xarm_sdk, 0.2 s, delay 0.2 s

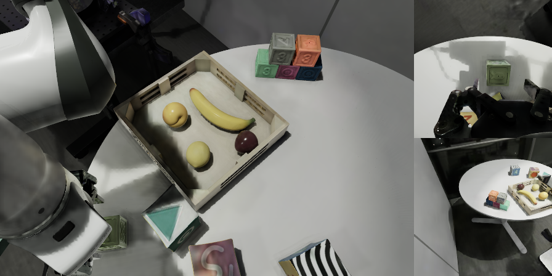R 576 -338 91, 0 -2 -100, -76 65 -1, 87. Camera 764 -264 571, -30 34 -89, 75 66 0
arm.set_servo_cartesian([576.1, -338.3, 90.7, -179.4, -0.7, -130.8])
arm.set_gripper_position(849)

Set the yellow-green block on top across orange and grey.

arm.set_servo_cartesian([575.2, -336.0, 57.8, -179.9, -0.2, -130.1])
